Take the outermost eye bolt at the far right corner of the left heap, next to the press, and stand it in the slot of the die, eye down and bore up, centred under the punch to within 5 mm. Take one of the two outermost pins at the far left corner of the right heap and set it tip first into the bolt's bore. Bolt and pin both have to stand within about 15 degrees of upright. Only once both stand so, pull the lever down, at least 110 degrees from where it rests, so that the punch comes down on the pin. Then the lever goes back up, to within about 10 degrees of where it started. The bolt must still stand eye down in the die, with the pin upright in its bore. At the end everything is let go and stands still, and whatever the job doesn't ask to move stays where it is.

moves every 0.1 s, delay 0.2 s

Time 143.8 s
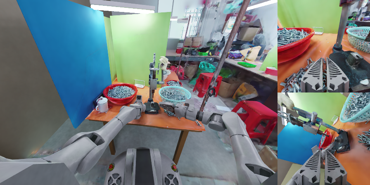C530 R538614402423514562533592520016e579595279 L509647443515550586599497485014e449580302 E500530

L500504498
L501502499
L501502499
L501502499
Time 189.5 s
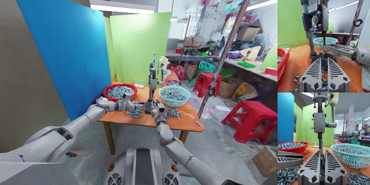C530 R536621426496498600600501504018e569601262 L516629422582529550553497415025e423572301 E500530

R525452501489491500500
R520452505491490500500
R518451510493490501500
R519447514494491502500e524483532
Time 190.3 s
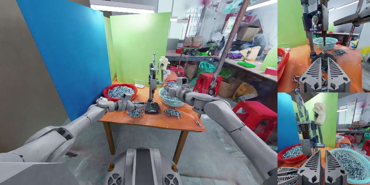C530 R554588430473523594596509525018e596591272 L516629422582529550553497415025e423572301 E500530

R522443517494491502500
R522441518494492502500
R517440521495493502500
R508441523495493502500
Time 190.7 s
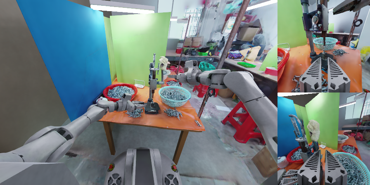C530 R561570435461531587592515536018e604577289 L516629422582529550553497415025e423572301 E500530

R498442526495493503500
R493440530496494503500
R486443531497495503500
R480446529497496503500
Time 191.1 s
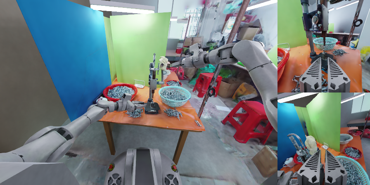C530 R562553444452539579588522543018e604555307 L516629422582529550553497415025e423572301 E500530

R475458522498496503500
R473467516500497503500
R483480510
R482490505
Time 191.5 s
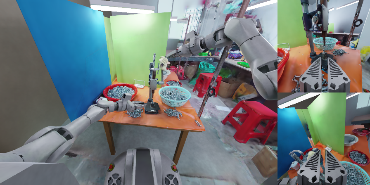C530 R555540454447542574585527546018e596536320 L516629422582529550553497415025e423572301 E500530

R482497503
R480499502
R486500501
R488500500e501498500
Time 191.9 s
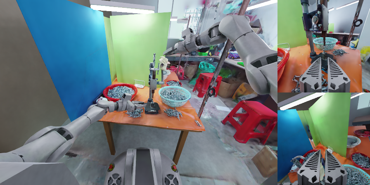C530 R549537456446541574584527547018e592533322 L516629422582529550553497415025e423572301 E500530

R489499500e502498500
R493496502
R492494502
R490496501
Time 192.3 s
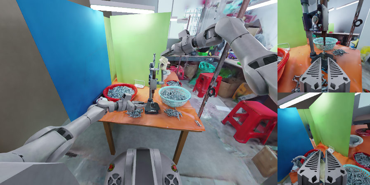C530 R545539456446541573584527547018e591534322 L516629422582529550553497415025e423572301 E500530

R490496501
R490497501
R491497501
R494496501
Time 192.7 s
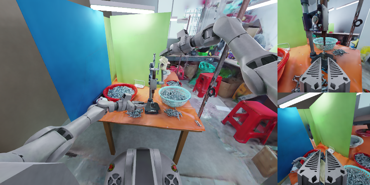C530 R543539457446541574584527547018e590534322 L516629422582529550553497415025e423572301 E500530

R496495500
R497495500
R498495501
R498496501
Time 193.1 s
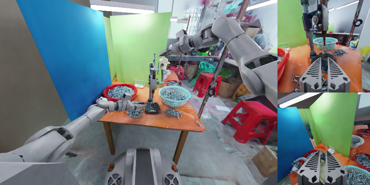C530 R541539457446541573584527547018e589534323 L516629422582529550553497415025e423572301 E500530

R498496500
R497497500
R498497500
hold
